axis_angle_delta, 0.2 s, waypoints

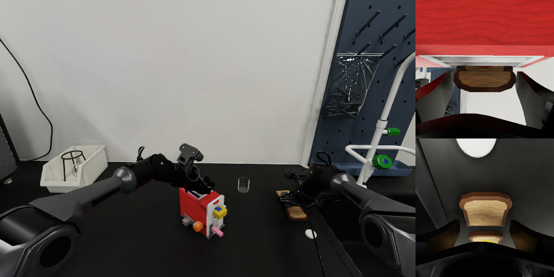R 569 -336 25, 43 2 -90, -4 100 0, 78. L 556 2 141, 61 -59 -52, 70 72 0, 76. Camera -1 -16 531, 92 0 -39, 0 -100 0

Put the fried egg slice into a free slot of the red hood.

right position: 0.0 0.0 -0.5; rotation: -0.10 -0.14 0.98 0.4; gripper: 7.9
left position: 0.0 0.0 -0.1; rotation: 0.62 0.79 -0.02 1.0; gripper: 7.5
